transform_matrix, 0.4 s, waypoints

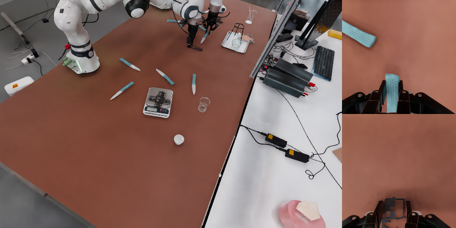R 461 86 12, 1 0 -100, -1 100 0, 40. L 527 289 40, -3 0 -100, 100 2 -3, 23. Camera 866 -1163 848, -21 55 -81, 88 46 8
right matrix: -1.000 -0.013 0.006 0.461 -0.013 1.000 -0.001 0.086 -0.006 -0.001 -1.000 0.012; gripper: 0.040
left matrix: -0.018 0.999 -0.031 0.527 1.000 0.018 0.004 0.289 0.004 -0.031 -1.000 0.040; gripper: 0.023

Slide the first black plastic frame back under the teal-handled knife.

right matrix: -1.000 -0.019 0.001 0.463 -0.019 1.000 -0.006 0.088 -0.001 -0.006 -1.000 0.025; gripper: 0.000
left matrix: -0.016 0.999 -0.033 0.527 1.000 0.016 0.003 0.289 0.004 -0.033 -0.999 0.040; gripper: 0.000
